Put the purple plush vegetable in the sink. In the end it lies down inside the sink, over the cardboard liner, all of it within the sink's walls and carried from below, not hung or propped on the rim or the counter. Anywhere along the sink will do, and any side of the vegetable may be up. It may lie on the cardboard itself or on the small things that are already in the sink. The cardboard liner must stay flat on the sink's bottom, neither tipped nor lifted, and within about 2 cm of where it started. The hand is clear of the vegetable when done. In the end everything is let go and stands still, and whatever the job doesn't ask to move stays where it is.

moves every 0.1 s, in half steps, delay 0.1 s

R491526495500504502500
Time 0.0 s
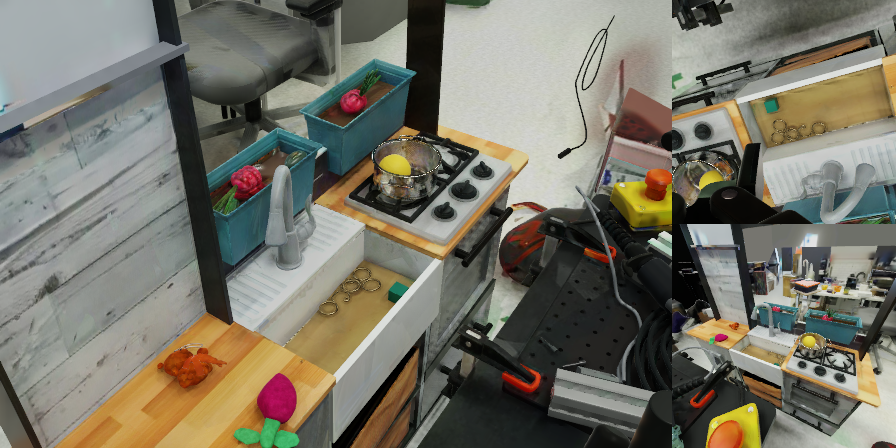C539 R520559408515598510422518440089e624489365

R483550493500510502500
R467590487499516504500
R457618483499522506500
R445648477497526507500
R441666473497530507500
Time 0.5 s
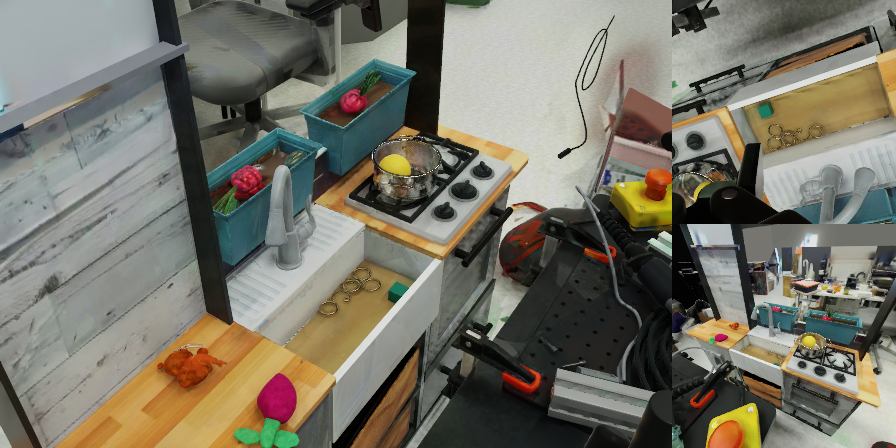C539 R516571406514599509418517446089e621490367

R437676474497532509500
R435678474497534509500
R436678478499534508500
R436676482501534508500
R434676482501532508500
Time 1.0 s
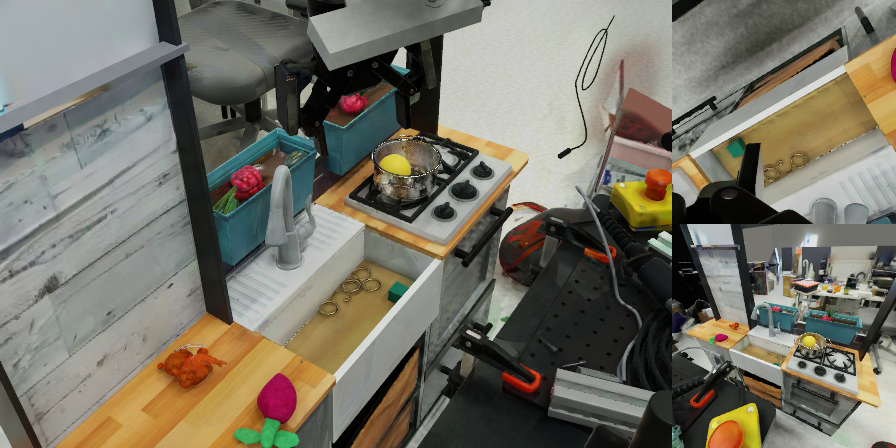C539 R506603402511599504408511463089e607493376

R432676483499532508500
R432678483499532508500
R431678487499534508500
R428680492499534508500
R424680496499534508500
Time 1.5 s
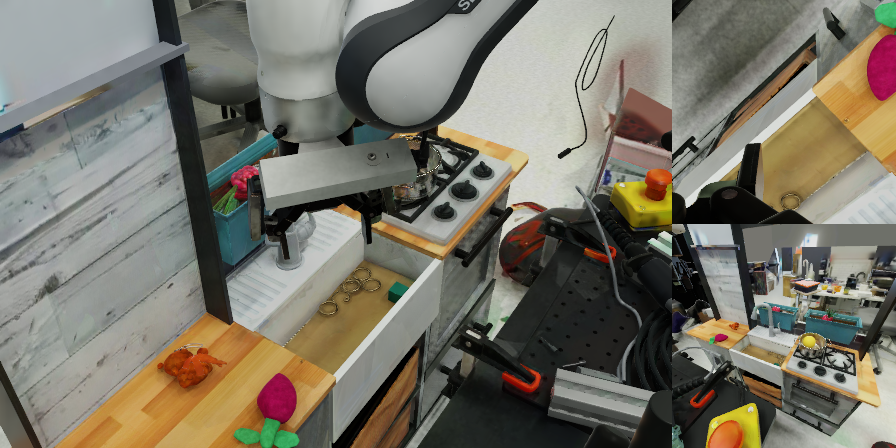C539 R496636398506600502402507481089e588503387

R423682501499534508500
R422684505501534508500
R426672508501530508500
R429660512501528508500
R438634514503518506500
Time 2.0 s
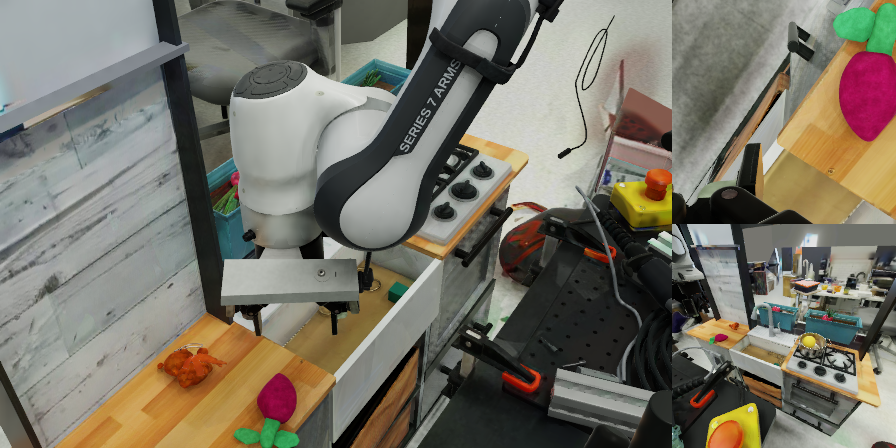C539 R487666397503600499400503500089e570520394

R444610517505512503500
R454578518505506503500
R460554515505504503500
R470530513
R476514512
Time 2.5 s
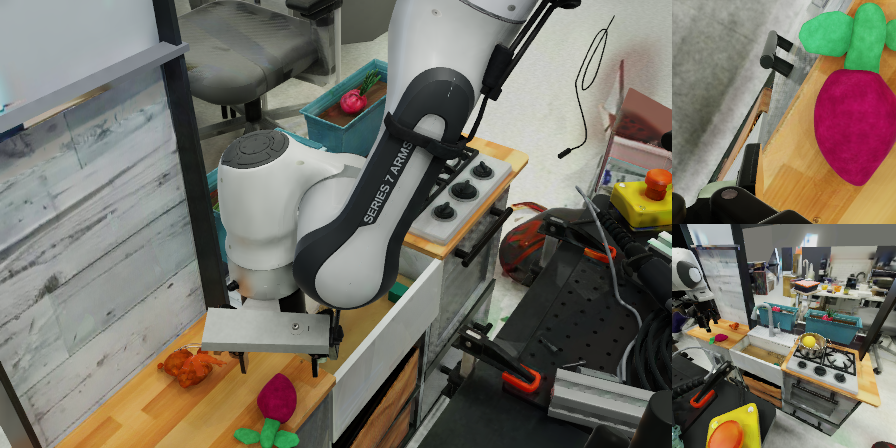C539 R481687398502600498400502508089e560537395

R481504509
R485502509
R489500508
R491502508
R491502508
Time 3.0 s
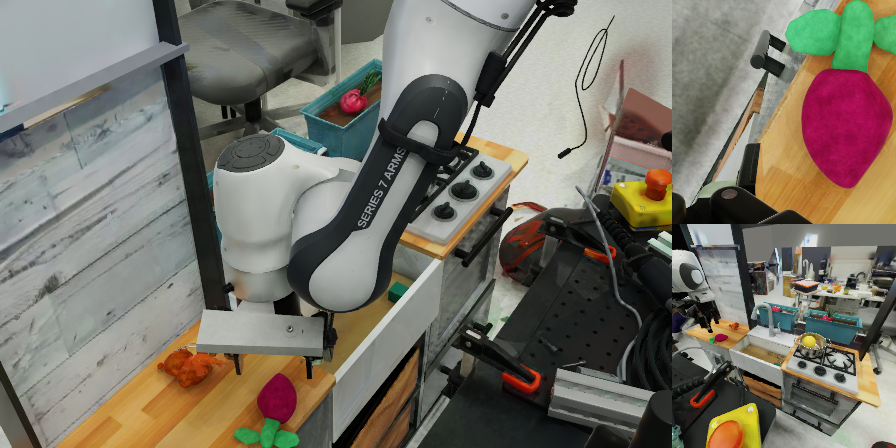C539 R479688398501600498400501508089e559539395

R491502508
R491502508
R491502508
R493502505
R494502503
R496502501
hold
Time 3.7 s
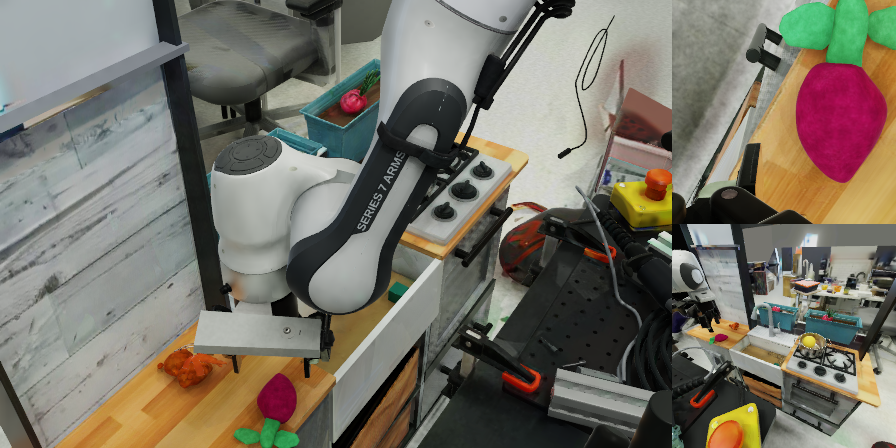C539 R478688399501600500400501508089e558540395

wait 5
R500520502
R501538504
R499566506
R499588504
R496590503
R494584501
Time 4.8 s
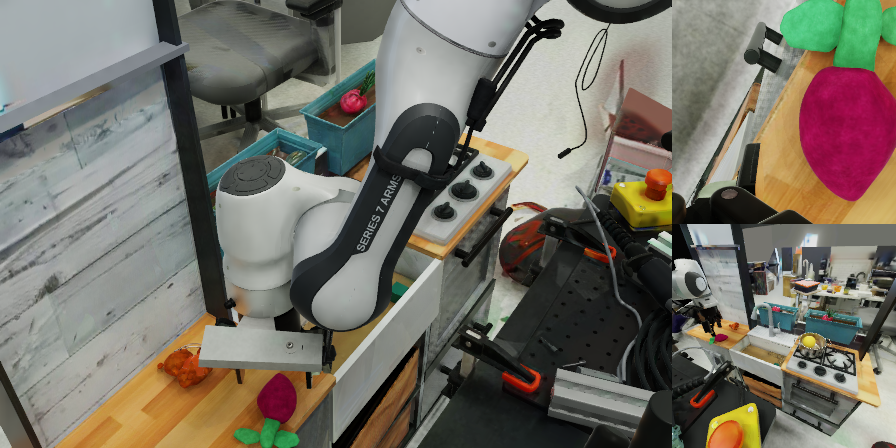C539 R479696400501600500400501508089e556545395

R490562502500500500488
R488542502500500500488
R488522502500500500460
R490510504500500500460
R494502503500500500460
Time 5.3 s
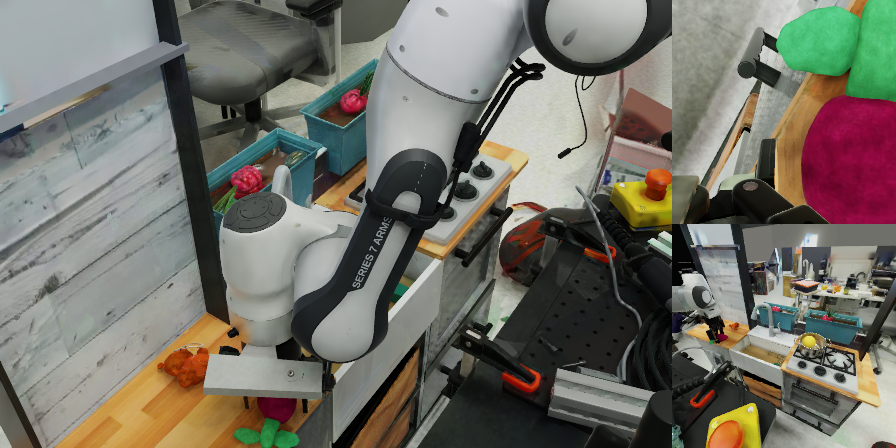C539 R479707400501600500400501509073e554554395

R498500502500500500460
R500500502500500500460
R500498500500500500460
R502484502500500500460
R502468502500500500460
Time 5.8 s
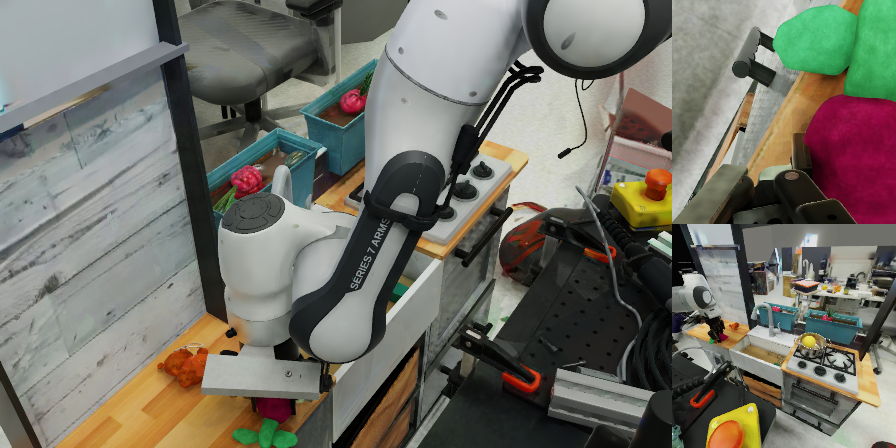C539 R478707400500600500400500509051e553555395

R505448507
R510428513500496498490
R519422517500488498490
R532424521499480496490
R540436524497476494490
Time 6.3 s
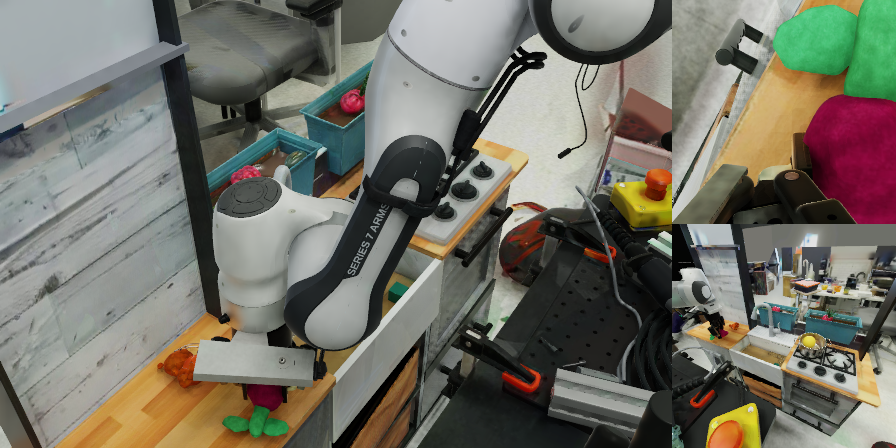C539 R475702402498600501400498508051e554552395

R544446521497474492490
R540460512495480493490
R536470500495486493490
R531476493495492493490
R529478489495494493490
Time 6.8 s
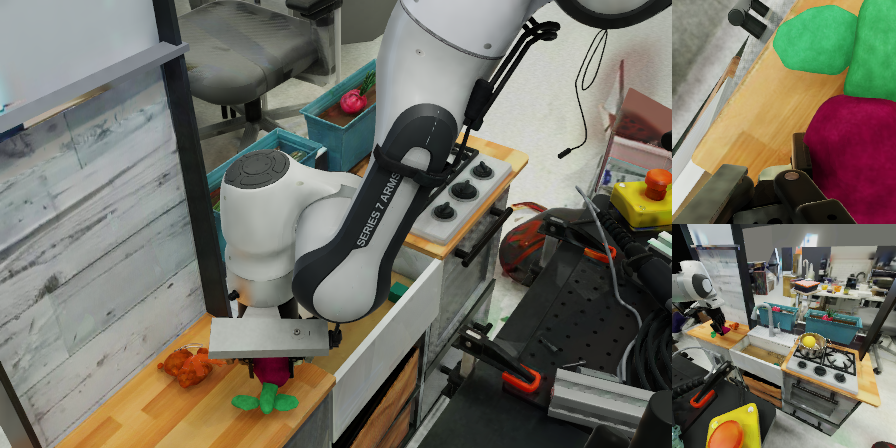C539 R477696406498600502400498497051e557546397

R525480490495494495490
R525478492495494495490
R525478494497494494490
R523478494497494494490
R523478494497496494490
R523478494495496495490
R523478494495496495490
R523478494495496495490
R523478494495496495490
R523478494495496495490
R522480496497496494490
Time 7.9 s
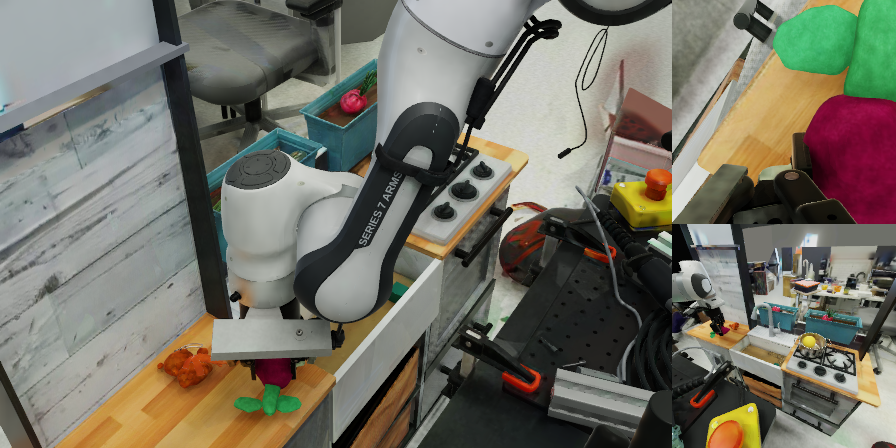C539 R478695406499600501400499496051e557545398

R516484497
R510492498
R505498495
R503502495
R502502498
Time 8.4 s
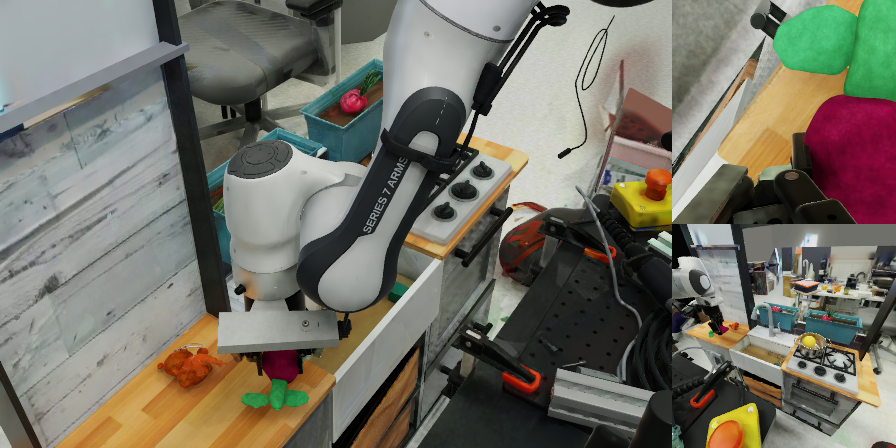C539 R480693406500600501400500495051e558543398

hold
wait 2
R513512520498492500490
R527522540498486500490
R537528563498480500490
R541534578498476502490
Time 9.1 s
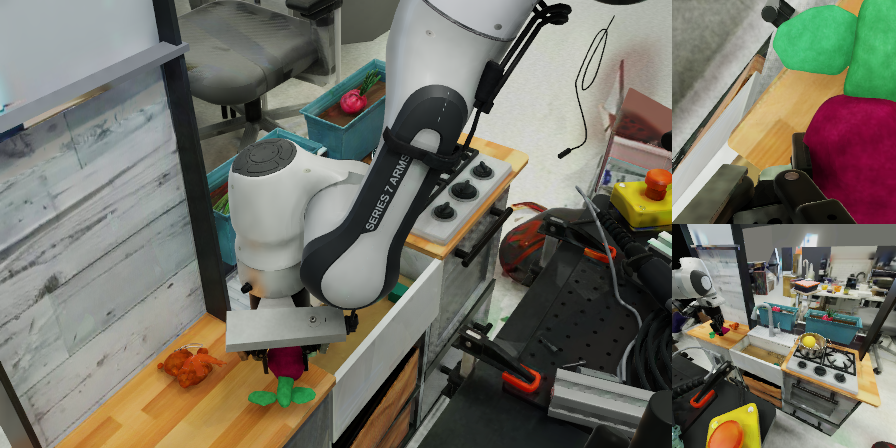C539 R482693407501600500400501491051e559543399

R532534574499476504490
R526534573499474506490
R522534571499472506490
R518534572499472506490
R515534577499472506490
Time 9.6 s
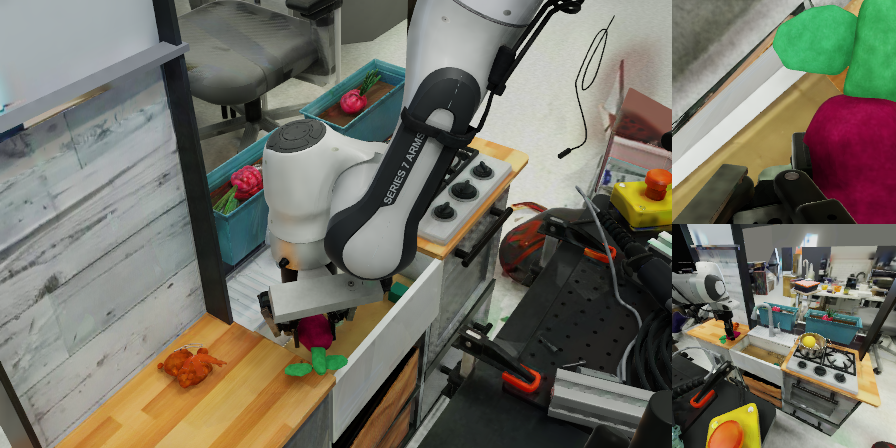C539 R492697424503600500403503475051e563544409

R510532584499470506490
R506532584501472508490
R501536589501472508490
R499538589501472506490
R494540588501472506490
